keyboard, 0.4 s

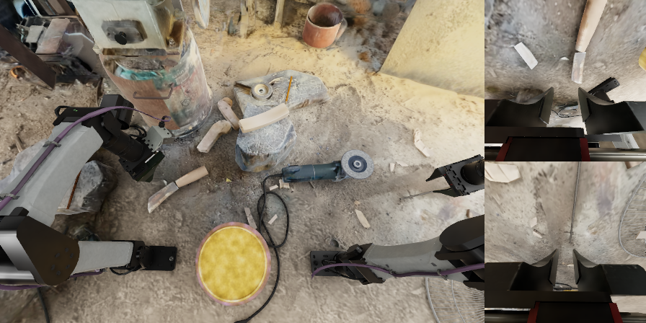R 573 601 150, 22 97 8, 27 2 -96, 31. L -305 601 191, 18 98 -2, 66 -14 -74, 53. Camera 704, -1 94 35, 100 1 0

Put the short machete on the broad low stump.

R> d4 f6 e1 x1 L> d30 f9 k1 e6
